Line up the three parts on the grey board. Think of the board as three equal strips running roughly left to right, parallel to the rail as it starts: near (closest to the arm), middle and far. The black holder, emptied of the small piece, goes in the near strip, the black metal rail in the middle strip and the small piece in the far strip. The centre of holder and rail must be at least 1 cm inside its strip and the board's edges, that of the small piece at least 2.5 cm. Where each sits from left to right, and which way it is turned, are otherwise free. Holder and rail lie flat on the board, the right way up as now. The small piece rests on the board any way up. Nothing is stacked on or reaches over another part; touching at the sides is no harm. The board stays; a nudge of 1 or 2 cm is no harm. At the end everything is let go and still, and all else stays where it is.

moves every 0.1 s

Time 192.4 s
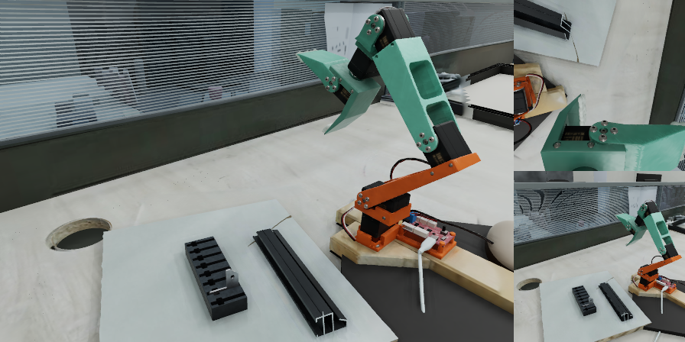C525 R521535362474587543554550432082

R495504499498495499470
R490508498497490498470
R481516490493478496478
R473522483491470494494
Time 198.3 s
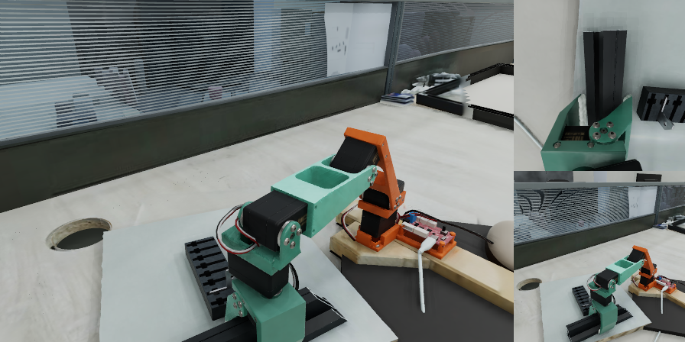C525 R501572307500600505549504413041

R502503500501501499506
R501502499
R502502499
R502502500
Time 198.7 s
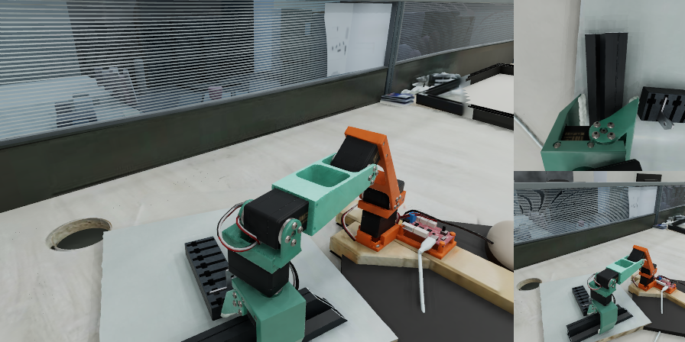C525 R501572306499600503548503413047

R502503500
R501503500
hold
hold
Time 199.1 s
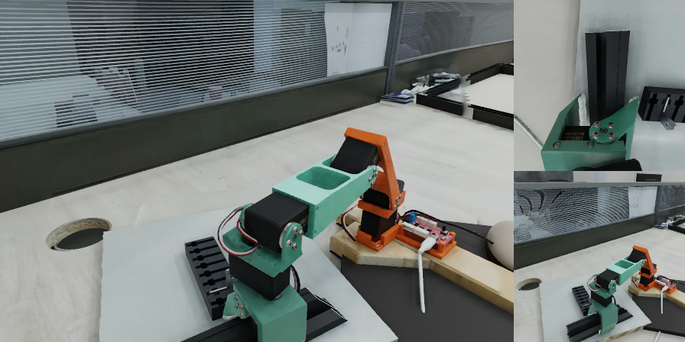C525 R501572306500600504548504412046

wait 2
R501492499
R501483498
R495474508497502502500
R488470518496504504500
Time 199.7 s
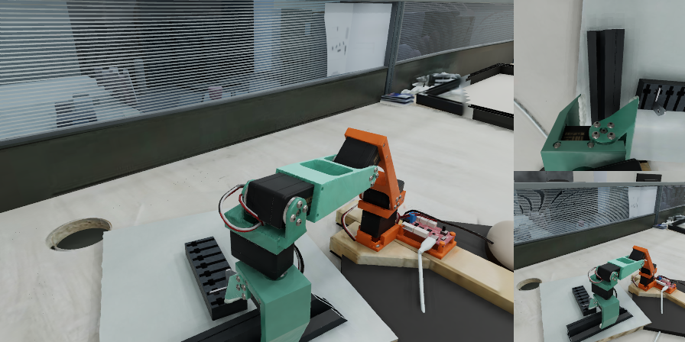C525 R501566308500600504547504412046

R481475533497505503477
R477485542498505502477
R481494537499505501484
R485499528499504502500
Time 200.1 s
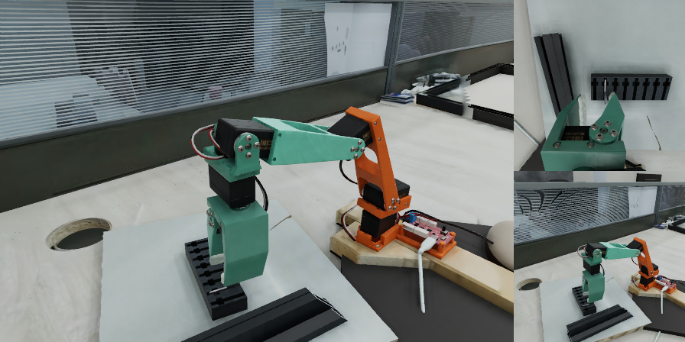C525 R494561321500600503541503409024

R492500515
R497498506
R498498501
R498498501
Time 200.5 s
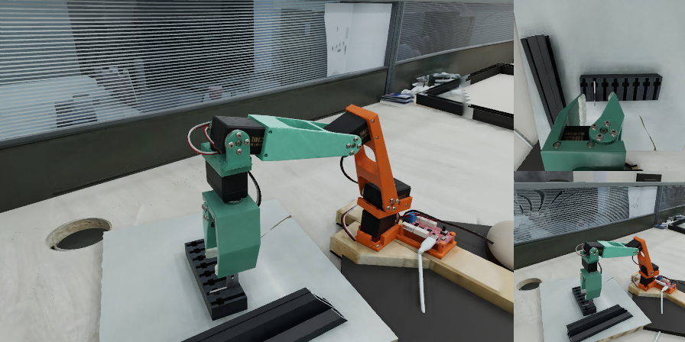C525 R493561324500600503539503408024

R498498501
R499498501
R499499502
R499499501
hold
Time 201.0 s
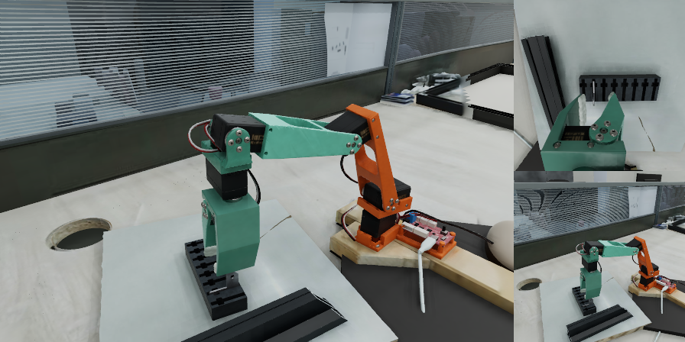C525 R492561324499600502540503408024

hold
hold
R500505500
R500511499
R500513499
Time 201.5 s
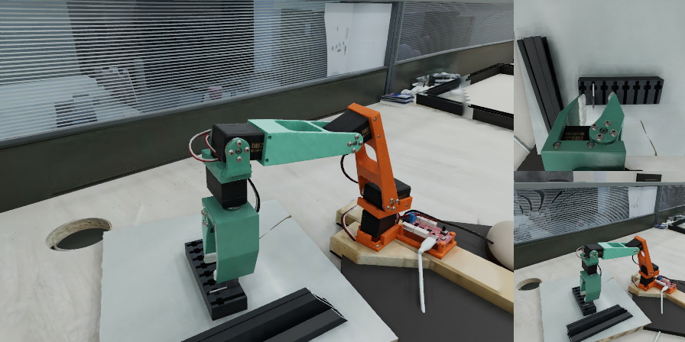C525 R492564324498600502540503408024

R501511499
R501508499500499500500
R501505499
R501505499
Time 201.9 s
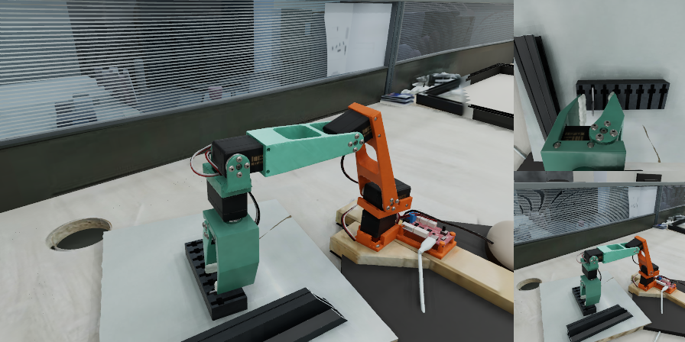C525 R492567324498600502540503408024

R500503501500500500488
R499501504500500500488
R497499505500500500492
R498500504500500500485
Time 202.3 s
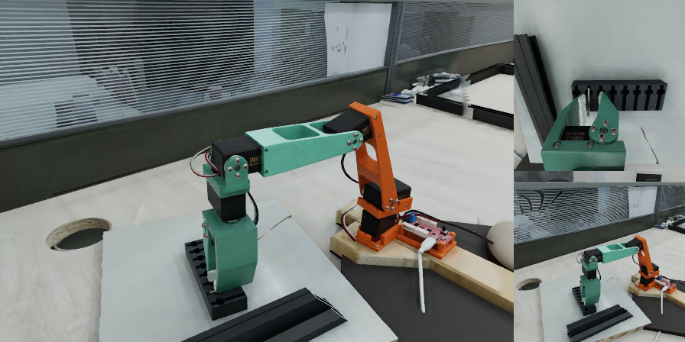C525 R492568325498600502540503408010

R500500501500500500486
R500500500500500500494
hold
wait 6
R504500502500503499499
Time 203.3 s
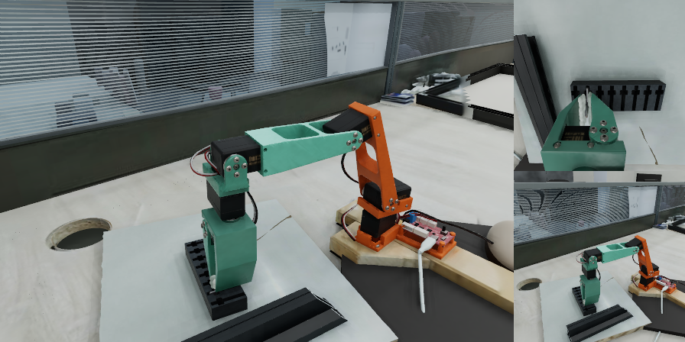C525 R492567325498600502540503408001

R506499504500505500499
R512499509500510500499
R517499513500515500499
R521499516500518500499
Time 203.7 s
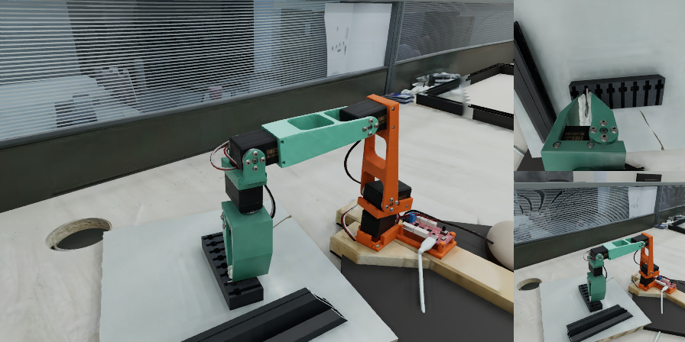C525 R497567330500600503527503404001

R522499517499520501499
R521499516499519502499
R518500513499516501499
R510500508500510501499
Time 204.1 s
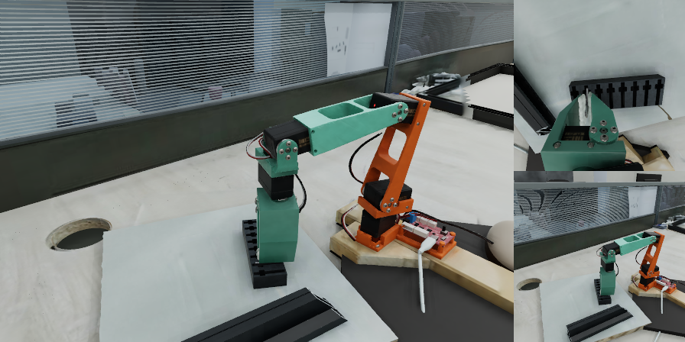C525 R505567335500600503506503400001

R506499505500507501499
R506499505500507501499
R504496503500505500499
R501493501
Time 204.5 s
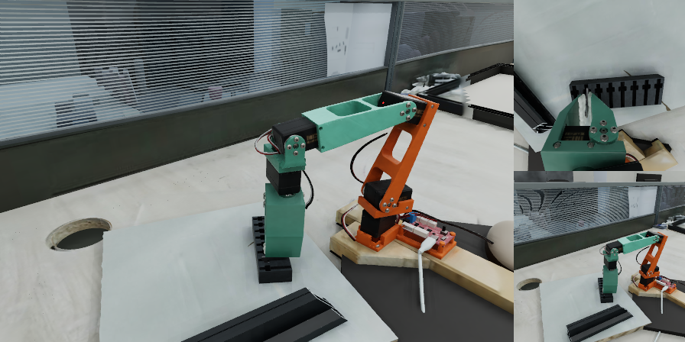C525 R507567337499600503500503400001

R500488500
R500485499
R499488499
R499491499
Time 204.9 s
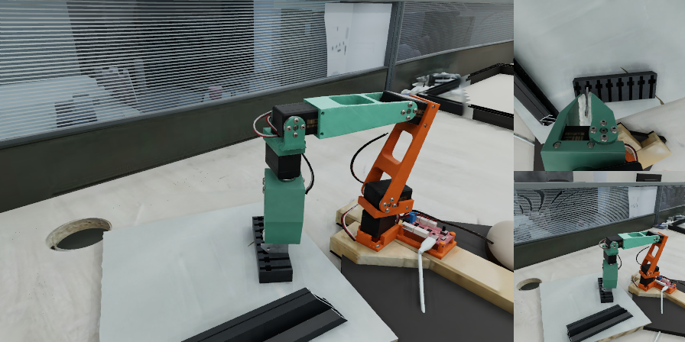C525 R507562337499600503499503400001

R500495500
hold
hold
hold
R493500497499499502499
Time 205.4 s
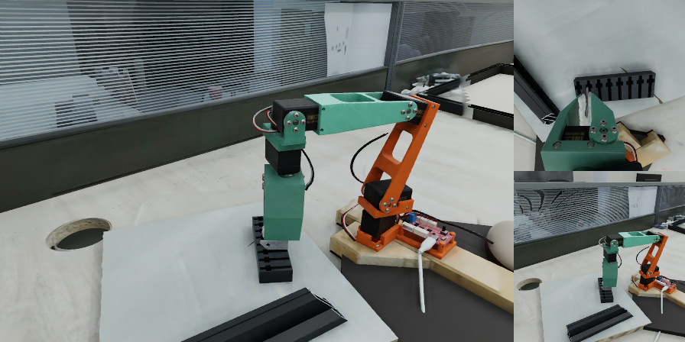C525 R506561337498600502499502400001

R486501494499496505499
R472502488498490508499
R462501484498486512499
R454502481498483514499
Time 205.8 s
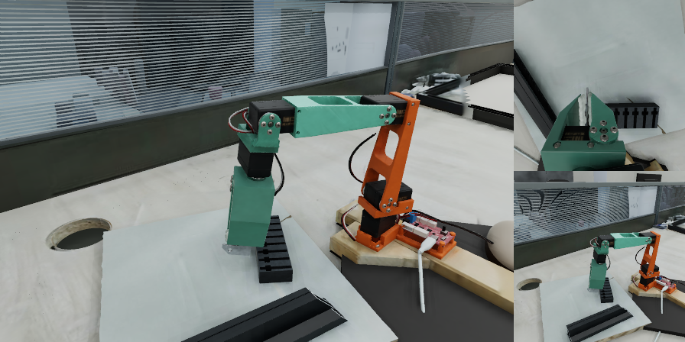C525 R493560333483599498509499400001

R450502479499482516499
R453509480499483515499
R458515481500485513499
R470518485501488509499
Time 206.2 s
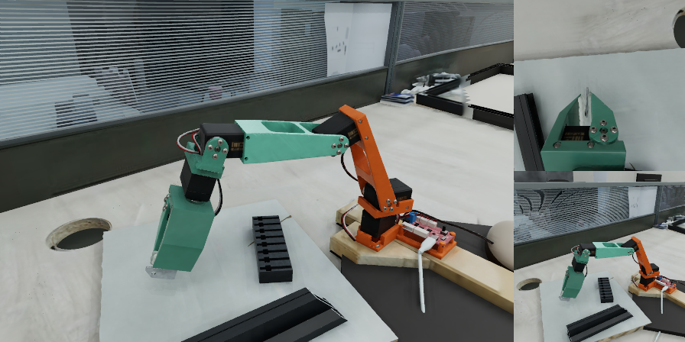C525 R475563326464593491529502404001

R481519489501491506499
R492515494501495502499
R500511497501497499499
R501505497501497499519
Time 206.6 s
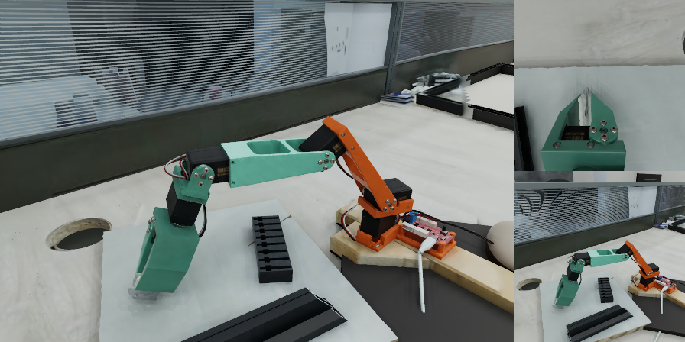C525 R471568325461592490533503406002

R501503497501497499519
R500501497500498500515
R501503497
R501502497
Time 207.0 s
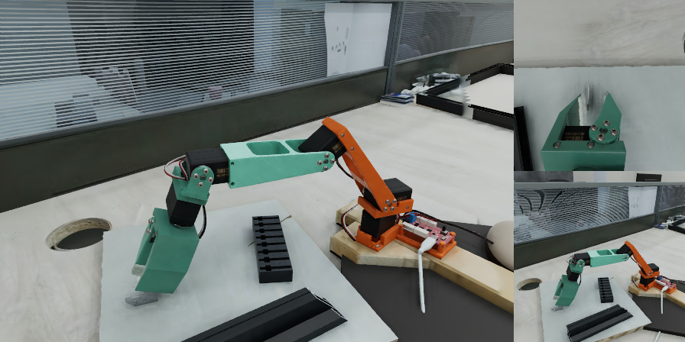C525 R471568324461592490533504406019

R502502497
R501501498
hold
hold
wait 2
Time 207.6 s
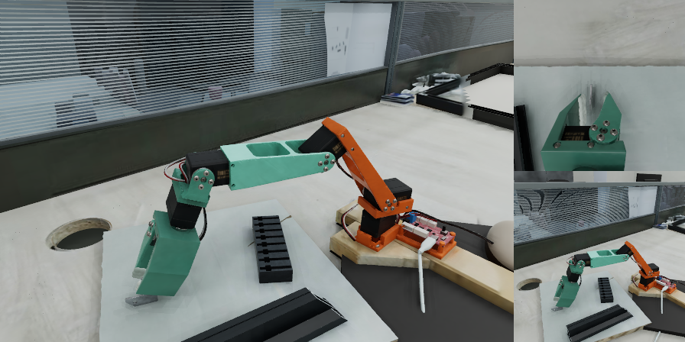C525 R471569324462592490534504406019

hold
hold
R500492500
R500484500
R501470501499500504536
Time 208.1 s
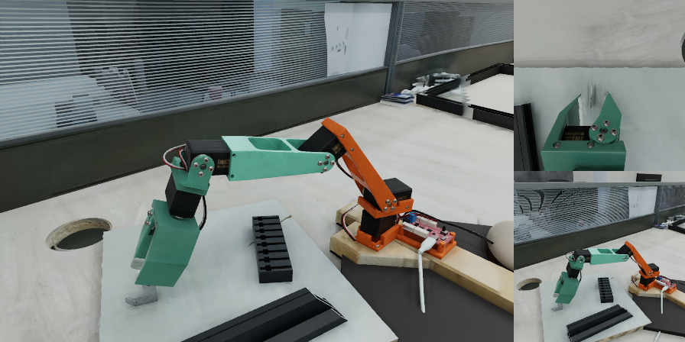C525 R472564324462592490535504406024

R504463502498500507536
R509468504499500505525
R513477506500501500508
R511489505501501497500
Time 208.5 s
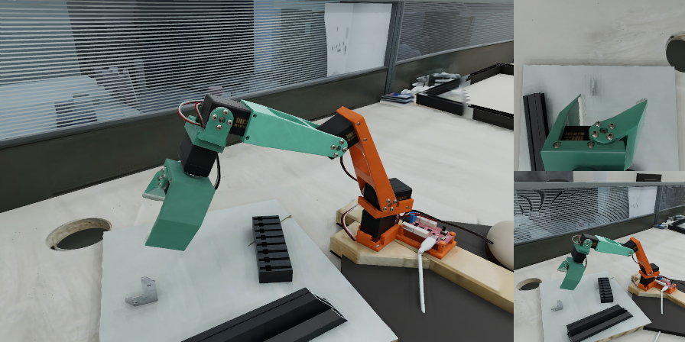C525 R476554325459591489535504407054

R507494504501501497500
R504498503
R501497502
R500498502
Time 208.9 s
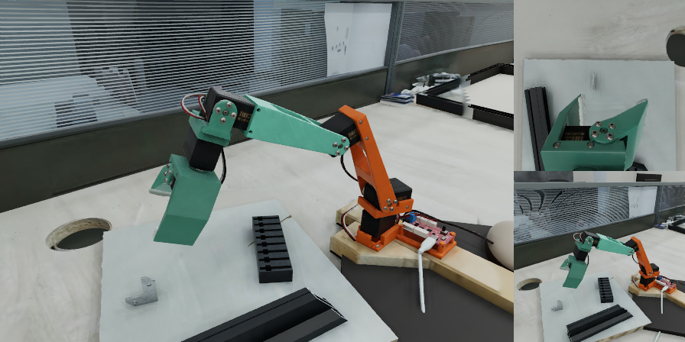C525 R477554325462592490535504407054

R499498502
R499498502
R500499502
R500500501
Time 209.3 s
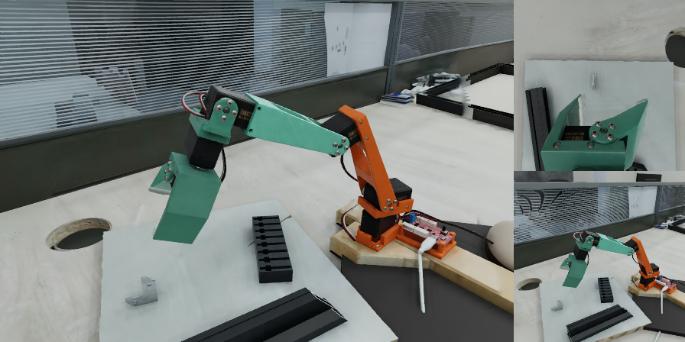C525 R477553325462592490535504407054

hold
hold
hold
hold
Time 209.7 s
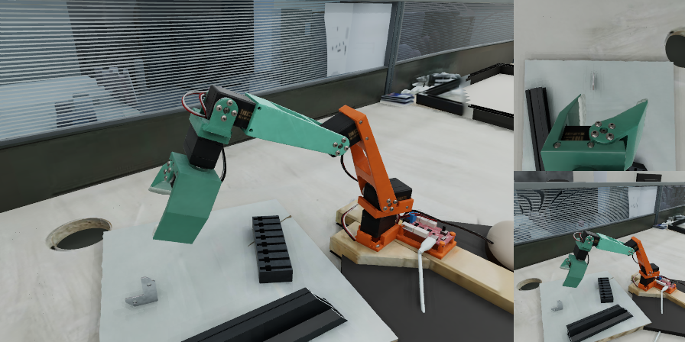C525 R477553325462592490535504407054

hold
hold
hold
hold
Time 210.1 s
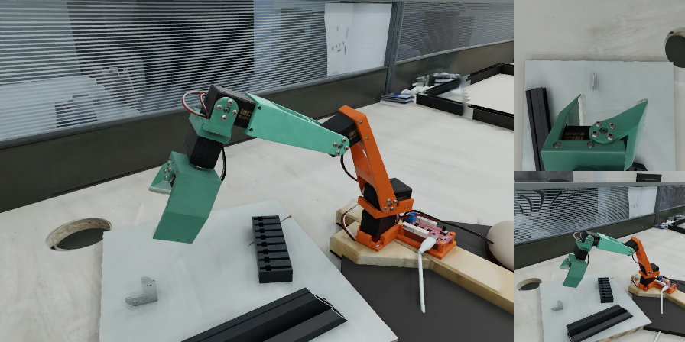C525 R477553325461592490535504407054

hold
hold
hold
hold
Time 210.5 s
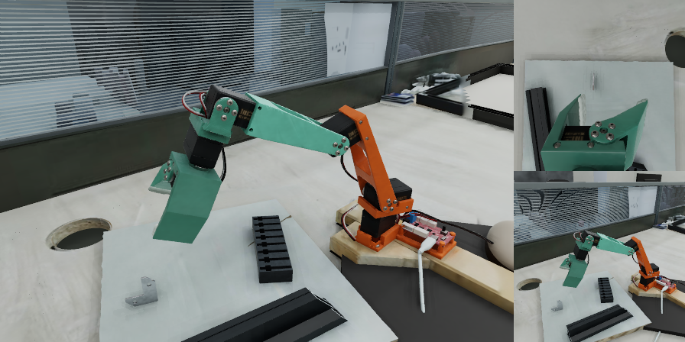C525 R477553325461592490535504407054

done
